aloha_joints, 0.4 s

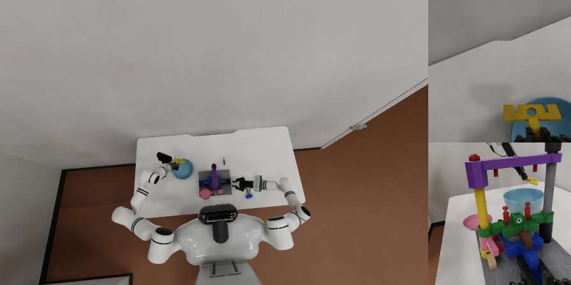R joints 8 92 61 54 128 -66 62, 262 -133 93, 19 86 -48, 97 -24 -5, 24. L joints -25 -80 114 88 -59 -57 -3, 425 253 133, 41 -22 -88, -46 -89 1, 13. Camera 74 11 1396, 36 -2 -93, -10 -100 -1
[-0.431, -1.390, 1.990, 1.529, -1.038, -0.991, -0.048, 0.22, 0.142, 1.599, 1.070, 0.940, 2.226, -1.154, 1.084, 0.41]

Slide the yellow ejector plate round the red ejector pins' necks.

[-0.431, -1.336, 1.997, 1.564, -1.294, -1.009, 0.298, 0.00, 0.142, 1.599, 1.070, 0.940, 2.226, -1.154, 1.084, 0.42]
